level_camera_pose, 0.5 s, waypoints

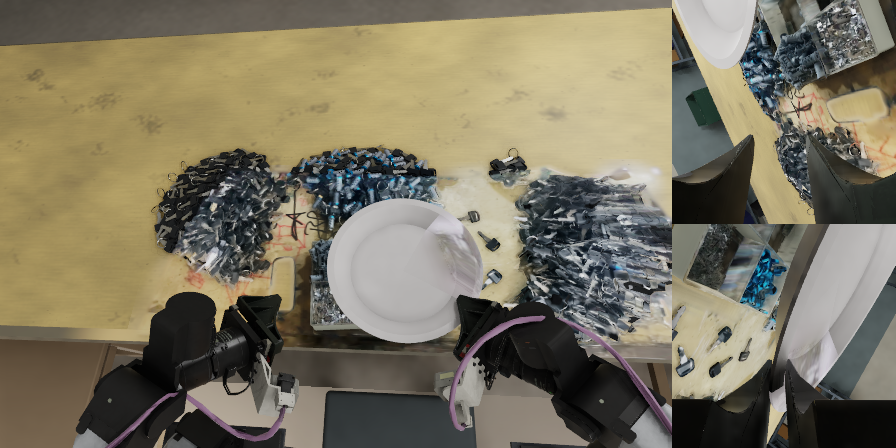R 120 734 223, -62 58 53, -45 -81 36, 9. L -178 679 208, 63 63 46, -40 76 -51, 37. Camera 904, -10 88 46, 99 12 0
R530684306438558553455419536009 L455670302563563546460576449037

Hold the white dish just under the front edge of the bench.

R528687304435560546451420535000 L468678303568564537444577469028
